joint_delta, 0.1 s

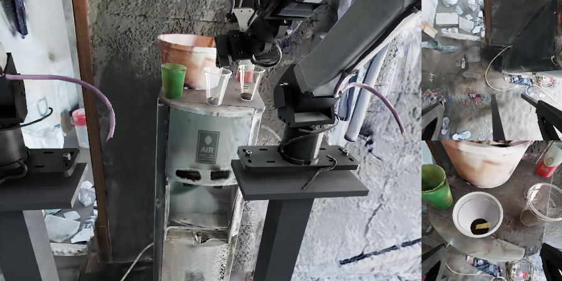R joints 10 51 22 -8 -1 -5, 284 -177 127, 78 15 -61, 24 -97 6, 89. L joints 13 74 89 -78 7 11, 277 271 300, 47 -2 -88, 0 -100 2, 90. Camera -412 0 279, 87 -16 -46, -15 -99 7

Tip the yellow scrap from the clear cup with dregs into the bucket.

R755537472542889829501
